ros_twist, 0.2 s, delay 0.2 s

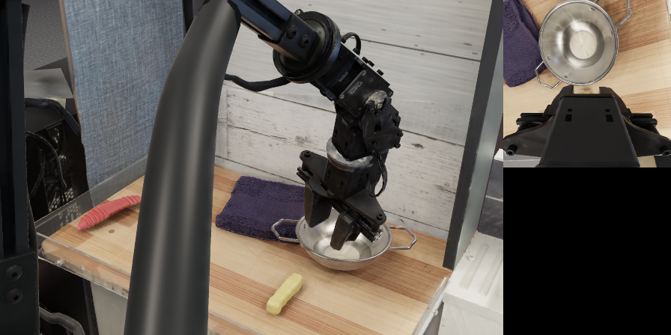R 306 -53 76, 17 21 -96, -29 -93 -25, 27. Camera -137 -254 409, 73 48 -49, 55 -84 0

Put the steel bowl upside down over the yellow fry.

twist: {linear: {x: 0.063, y: -0.087, z: 0.005}, angular: {x: 0.67, y: -0.34, z: -0.86}}
gripper: {position: 0.028}
